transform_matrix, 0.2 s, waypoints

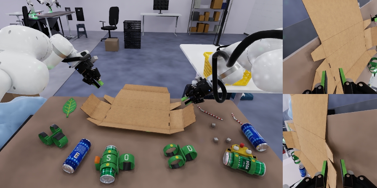R 667 -249 54, -1 74 -67, -2 -67 -74, 32. L 714 268 125, -14 -65 -75, -24 -71 66, 32. Camera -113 2 595, 84 1 -54, 2 -100 1
right matrix: 1.000 -0.024 -0.011 0.667 -0.009 -0.674 0.739 -0.249 -0.025 -0.738 -0.674 0.054; gripper: 0.032
left matrix: 0.961 -0.241 -0.135 0.714 -0.269 -0.708 -0.653 0.268 0.062 0.664 -0.745 0.125; gripper: 0.032

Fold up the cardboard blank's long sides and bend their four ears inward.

right matrix: 1.000 -0.020 -0.009 0.667 -0.007 -0.677 0.736 -0.246 -0.021 -0.736 -0.677 0.063
left matrix: 0.963 -0.171 -0.208 0.731 -0.268 -0.660 -0.702 0.270 -0.017 0.732 -0.681 0.088
